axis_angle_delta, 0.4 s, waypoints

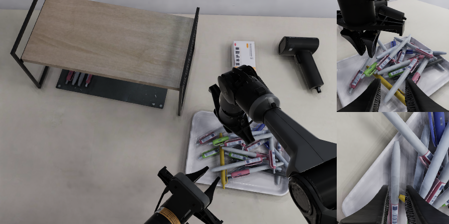R 382 -136 55, 2 -6 -100, -85 -53 1, 18. L 231 -81 120, 70 -62 -36, -66 -75 0, 26. Camera 81 0 877, 37 2 -93, 5 -100 0

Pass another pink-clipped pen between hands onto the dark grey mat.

right position: 0.2 -0.2 -3.4; rotation: 0.31 -0.94 -0.14 0.7; gripper: 2.0
left position: 0.0 0.0 0.0; gripper: 2.7
